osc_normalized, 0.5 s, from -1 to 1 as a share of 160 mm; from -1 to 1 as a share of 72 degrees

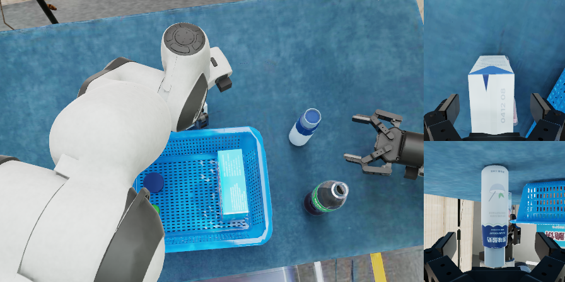R 452 -380 111, 38 89 -26, -92 39 0, 85. L 568 -24 92, -2 2 -100, -93 -37 1, 76. Camera 216 -38 1086, 26 -3 -97, -11 -99 0

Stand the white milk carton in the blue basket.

[0.000, 0.000, 0.000, 0.000, 0.000, 0.000, -1.00, 0.001, -0.002, 0.006, 0.000, 0.000, 0.000, -0.69]
